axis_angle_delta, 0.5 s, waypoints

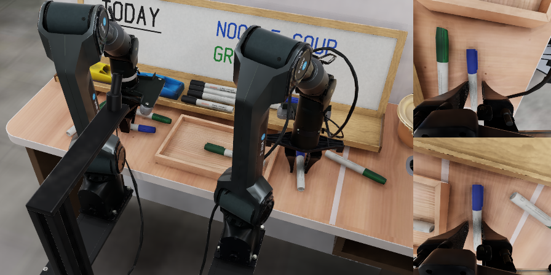R 225 -215 15, -3 0 -100, 25 -97 -1, 27. L 206 211 22, -2 6 -100, -98 -17 1, 28. Camera -516 -281 765, 68 27 -68, 36 -93 0

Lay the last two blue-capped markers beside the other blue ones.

right position: 0.2 -0.1 -0.3; rotation: -0.14 -0.82 0.55 0.6; gripper: 0.0
left position: 0.0 0.0 -0.4; rotation: 0.84 0.24 -0.48 0.6; gripper: 0.0
